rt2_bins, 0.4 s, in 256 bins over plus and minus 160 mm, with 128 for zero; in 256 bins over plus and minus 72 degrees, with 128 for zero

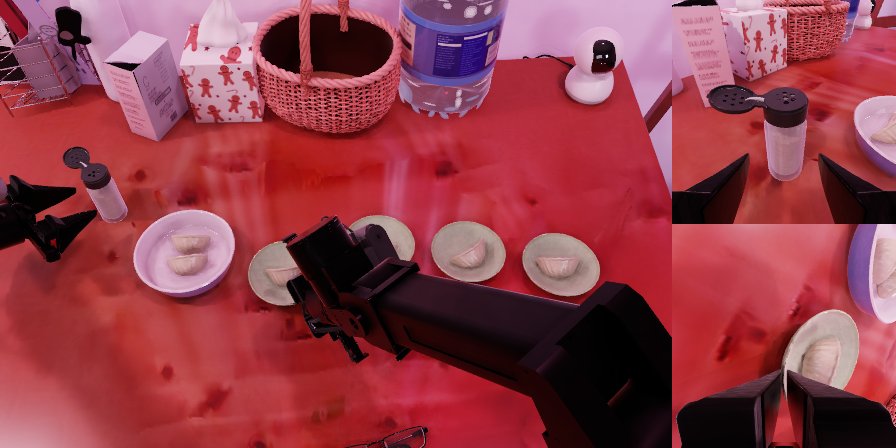R 404 69 24, 47 40 -79, 62 49 61, 5. L 525 402 55, 69 -63 -35, -68 -74 0, 57. Camera 8 -18 708, 60 6 -79, 6 -100 -3

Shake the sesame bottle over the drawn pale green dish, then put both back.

0 156 130 128 128 128 128 255 128 130 128 128 128 128 85
